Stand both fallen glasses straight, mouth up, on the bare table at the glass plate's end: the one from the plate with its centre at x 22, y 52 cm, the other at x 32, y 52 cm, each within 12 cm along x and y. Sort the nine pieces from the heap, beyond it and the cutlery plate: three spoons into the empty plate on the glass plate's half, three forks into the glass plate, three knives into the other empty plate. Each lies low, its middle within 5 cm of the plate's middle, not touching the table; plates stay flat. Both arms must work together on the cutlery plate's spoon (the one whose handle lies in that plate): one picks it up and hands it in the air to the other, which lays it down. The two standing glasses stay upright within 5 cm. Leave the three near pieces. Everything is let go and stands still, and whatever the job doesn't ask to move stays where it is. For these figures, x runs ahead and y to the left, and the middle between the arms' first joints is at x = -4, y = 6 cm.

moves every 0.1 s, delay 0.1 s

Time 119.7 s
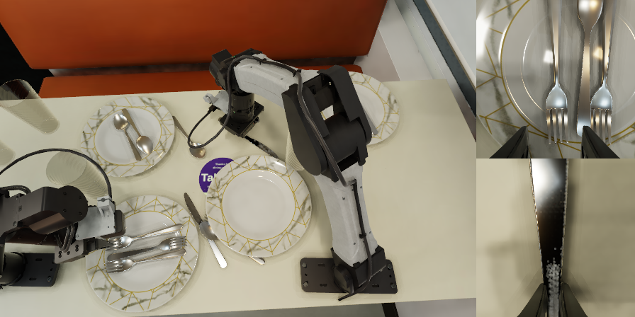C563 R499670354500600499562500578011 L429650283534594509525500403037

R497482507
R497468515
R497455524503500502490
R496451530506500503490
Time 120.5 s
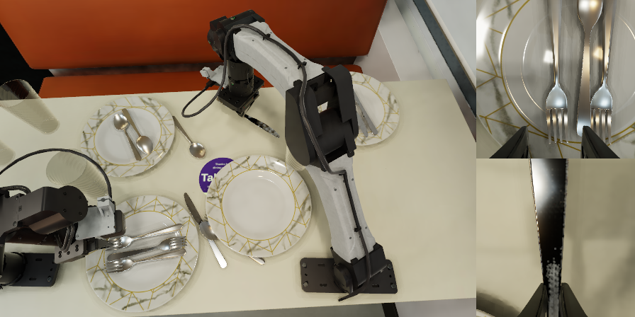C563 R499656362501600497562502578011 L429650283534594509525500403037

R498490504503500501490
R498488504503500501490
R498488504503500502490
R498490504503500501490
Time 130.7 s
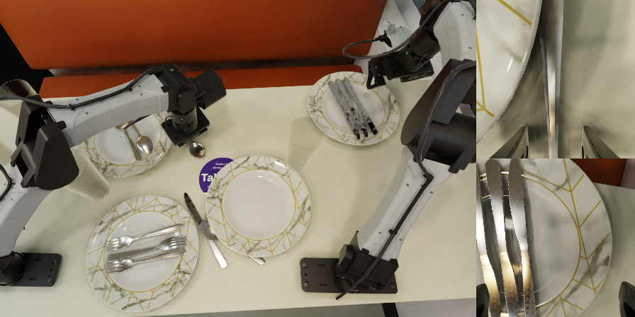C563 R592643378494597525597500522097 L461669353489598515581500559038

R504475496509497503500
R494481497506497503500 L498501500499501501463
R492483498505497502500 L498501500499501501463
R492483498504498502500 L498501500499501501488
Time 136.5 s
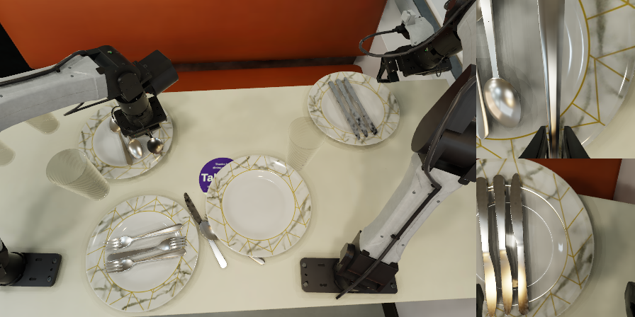C563 R594637376491594532597501524098 L435655349489598513589504546013

L461494498500511498490
L462494498500511498490
L465498498500510498490
L471500499501509498490
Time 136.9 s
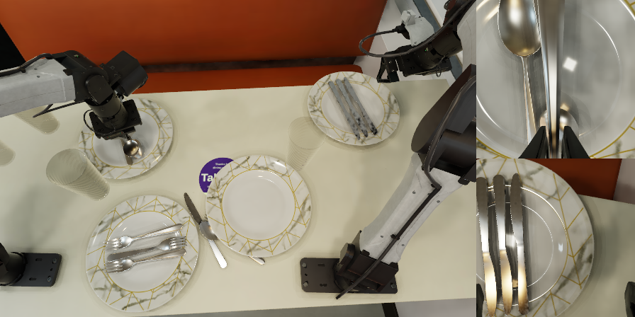C563 R594637376491594532597501524098 L422657349490599513591504540013

L476501499501508498490
L481499499500507498490
L488496499500505497490
L496498500501504497490
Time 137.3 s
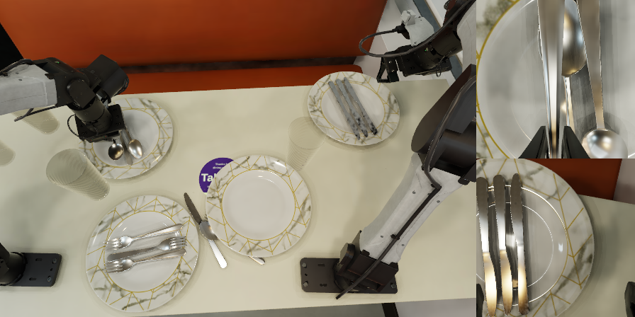C563 R594637376491594532597501524098 L413660348490599513593505535013

L501500500502503497490
L502501500502502497490
L501501500501501497490
L501501500501501497490
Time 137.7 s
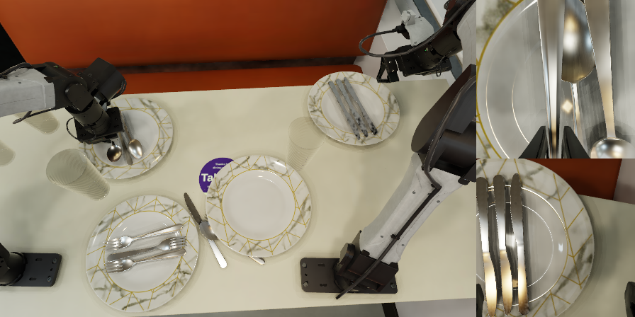C563 R594637376491594532597501524098 L412662348491599513594504533013

L501502500
L501503500
hold
hold
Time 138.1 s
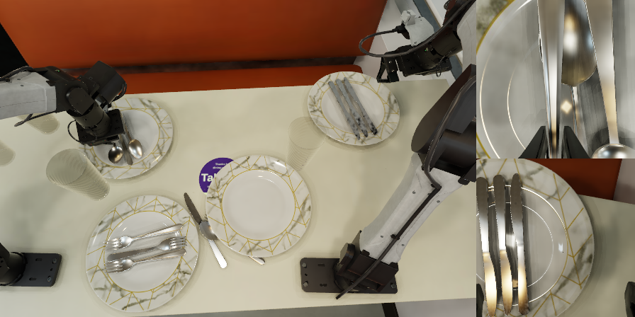C563 R594637376491594532597501524098 L412664348492599514594503533013

hold
hold
hold
L501498500
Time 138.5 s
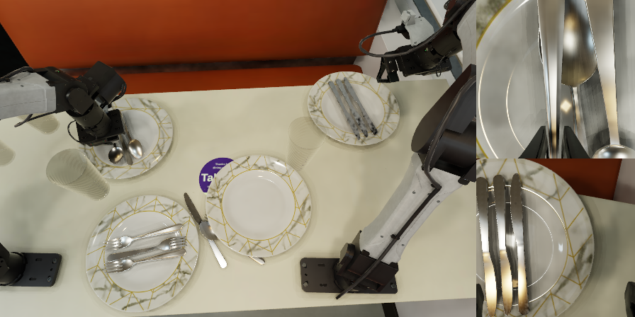C563 R594637376491594532597501524098 L412664348492599514594503533013

L501498500
L500498500
L500498500
L500498500
L500498500
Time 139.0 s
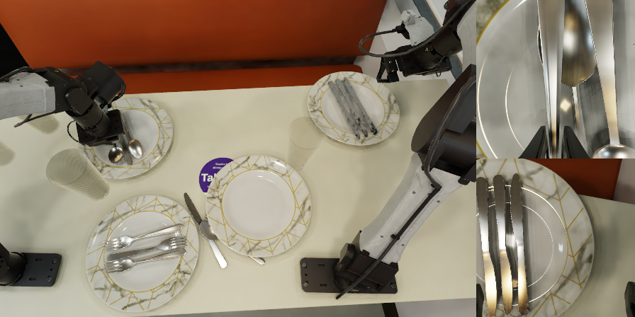C563 R594637376491594532597501524098 L413664348493599514595502532013

hold
hold
hold
hold
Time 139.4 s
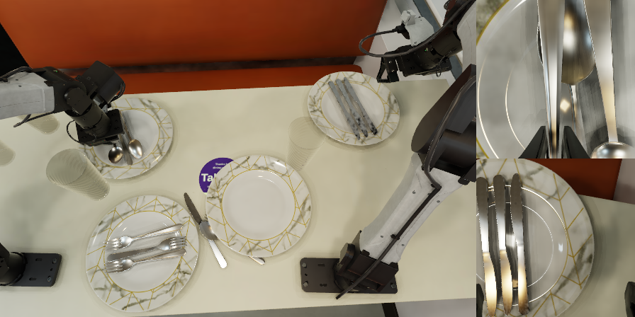C563 R594637376491594532597501524098 L413664348494599514595501532013

hold
L500500500500500500515
L500500500500500501515
L500500500500500500512
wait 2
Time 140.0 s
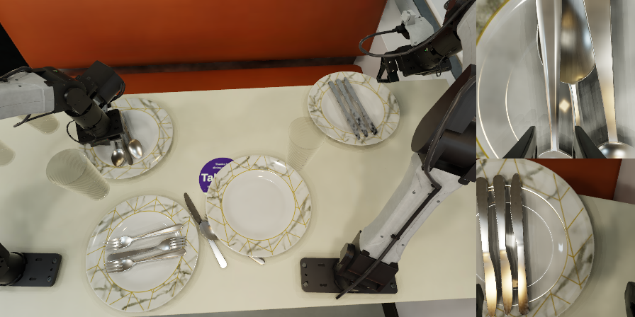C563 R594637376491594532597501524098 L413663348494599514595501532026

hold
L500487500
L500474501
L500454504503500500513
L502439512508500499513
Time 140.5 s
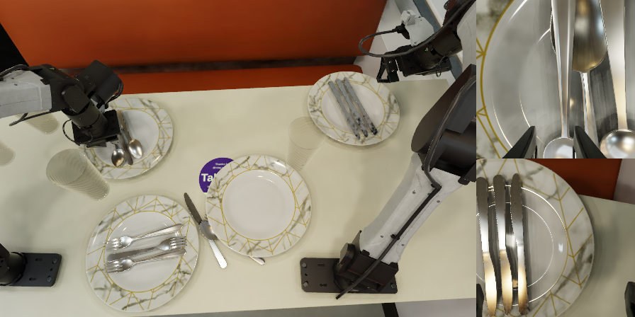C563 R594637376491594532597501524098 L411660346492599511595504532030

L500438515511500500527
L497443515512500501521
L494451513511500503530
L493453512510500504521
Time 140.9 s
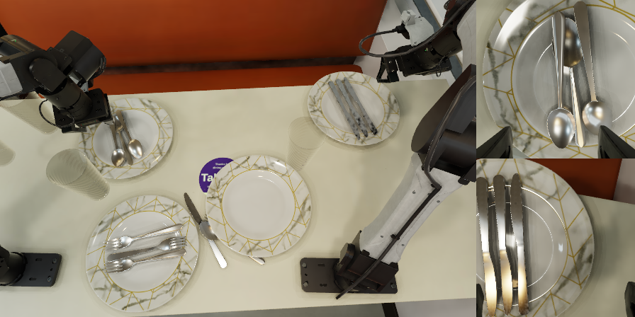C563 R594637376491594532597501524098 L411642348492598519594501533066

L493454513511500504527
L493455513511500503518
L495469510508500503508
L498482508506500502500
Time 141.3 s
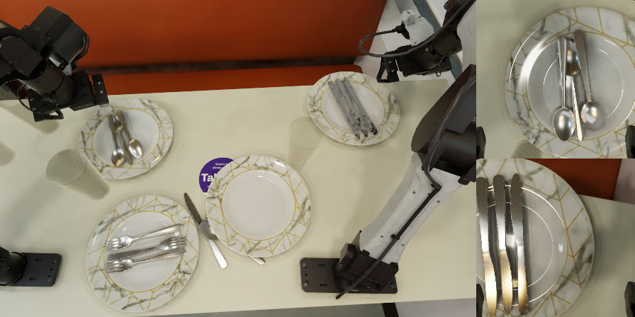C563 R594637376491594532597501524098 L409629350490596527594501533098

L499492506503500502500
L499494504
L500494503
L501494504
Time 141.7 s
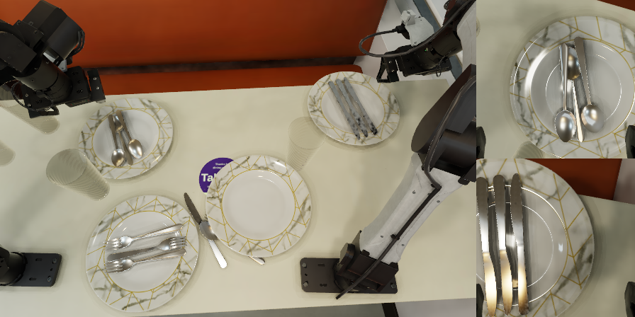C563 R594637376491594532597501524098 L408627351488595529594501533098

L501496504
L501499502
hold
L500502500
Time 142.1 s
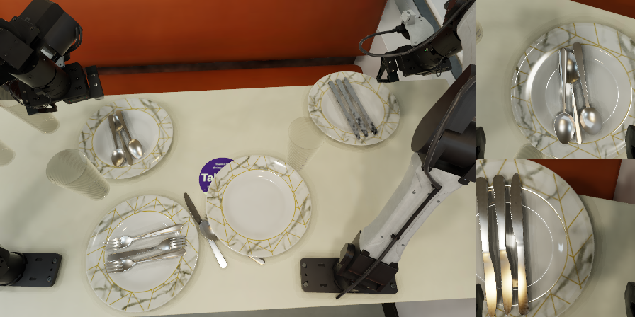C563 R594637376491594532597501524098 L408625352488594531594501533098

L500502501
L501502501
L501502500
L501503500
L500503500
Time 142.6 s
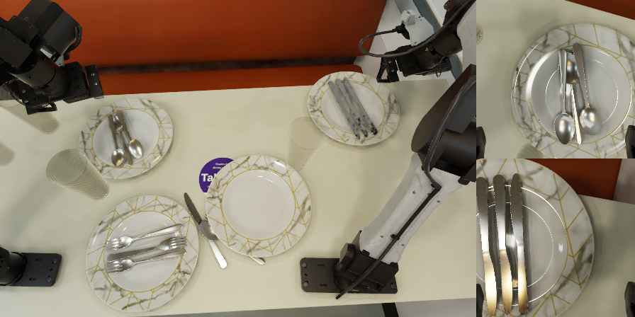C563 R594637376491594532597501524098 L408625352488594531594501533098

L500503500
L500502500
hold
hold
hold
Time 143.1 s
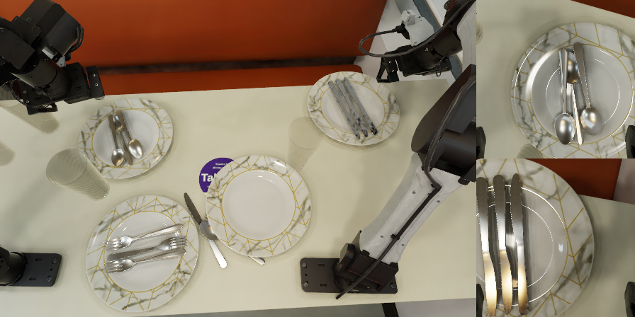C563 R594637376491594532597501524098 L408625352488594530594502533098

hold
hold
hold
hold
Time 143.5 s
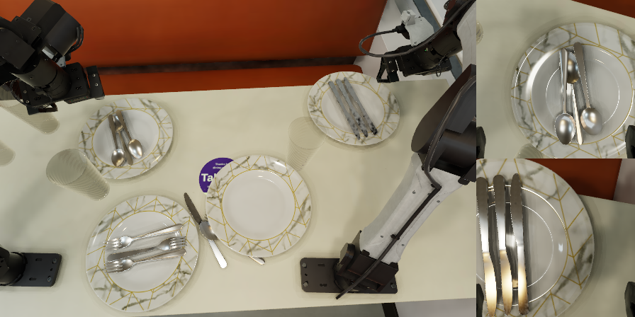C563 R594637376491594532597501524098 L408625352488594530594502533098

hold
hold
hold
hold
